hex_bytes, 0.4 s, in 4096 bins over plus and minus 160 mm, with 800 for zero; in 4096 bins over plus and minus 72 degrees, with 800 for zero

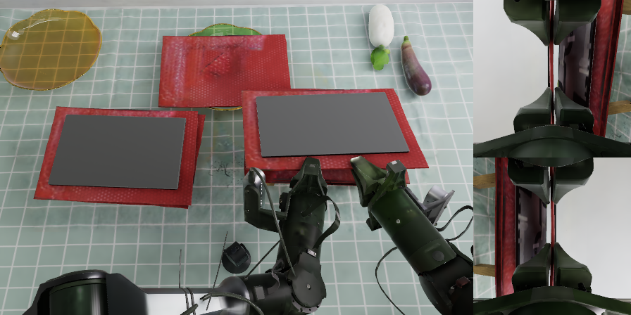R 185 621 294, -37 26 89, 0 -96 28, 3. L 107 620 293, 22 27 94, 0 96 -27, 3. Camera 813, -2 89 45, 100 2 0

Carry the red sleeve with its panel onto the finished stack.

7FF8267FA800800800FFF8077D97FC800800800FFF
